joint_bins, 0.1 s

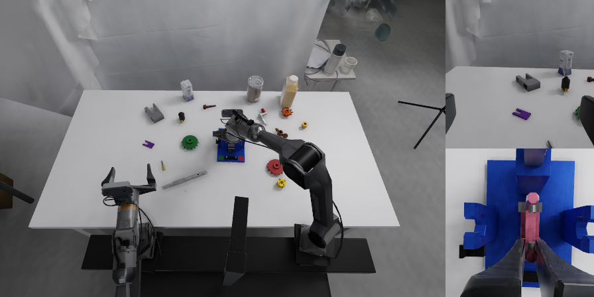R joints 57 121 -92 -16 54 51, 390 -23 87, 35 1 -93, -3 -100 -2, 10. L joints 7 1 -1 5 8 -3, 186 322 208, 99 13 -7, 13 -99 -7, 105. Camera -173 38 927, 52 -2 -85, -1 -100 2

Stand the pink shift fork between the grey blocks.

128 129 129 127 126 129 0 128 128 128 128 128 128 254
